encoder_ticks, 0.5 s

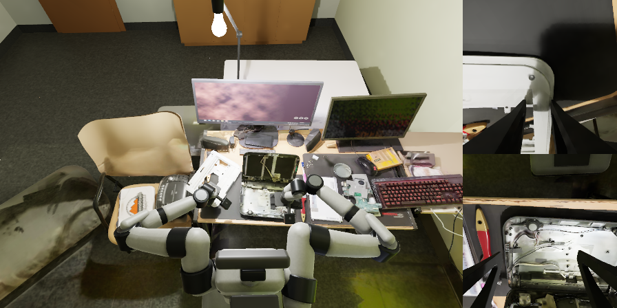R joints -17 82 -15 -142 -20 -48 -86, 306 -187 87, -1 -1 -100, 2 100 -1, 89. L joints -41 64 -62 -133 -44 28 -82, 379 162 28, 11 15 -98, -85 53 -2, 29. Camera -130 43 1156, 57 0 -82, -2 -100 -1
1854,2977,1873,434,1826,1507,1065,89,1585,2771,1346,532,1545,2372,1116,29

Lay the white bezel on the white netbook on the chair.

1854,2977,1873,434,1826,1507,1065,89,1586,2776,1341,528,1546,2372,1122,11
